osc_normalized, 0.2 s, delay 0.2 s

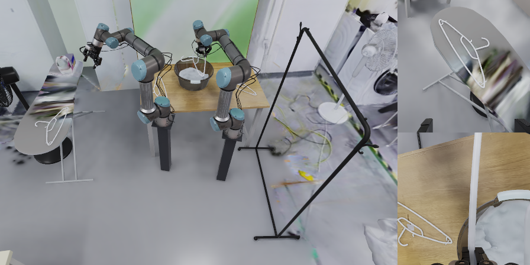R 409 32 411, 28 -21 -94, -10 96 -25, 8. L 76 862 394, -33 41 -85, 37 88 28, 87. Camera -1387 -127 1539, 65 5 -76, 16 -98 7

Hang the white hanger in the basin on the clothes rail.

[-0.303, -0.305, 0.190, -0.003, -0.180, -0.153, 1.00, 0.000, 0.000, 0.000, 0.000, 0.000, 0.000, -0.99]
